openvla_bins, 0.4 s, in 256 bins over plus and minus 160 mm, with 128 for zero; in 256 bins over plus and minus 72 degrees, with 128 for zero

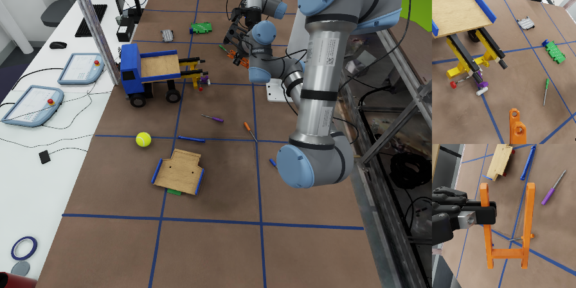R 172 -434 1169, 2 99 10, -22 -10 97, 80. L 94 -396 1126, -21 -10 97, 46 -89 1, 14. Camera 998, 0 -57 -82

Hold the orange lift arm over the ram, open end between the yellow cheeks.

118 140 126 127 128 127 232 128 128 128 128 128 128 0
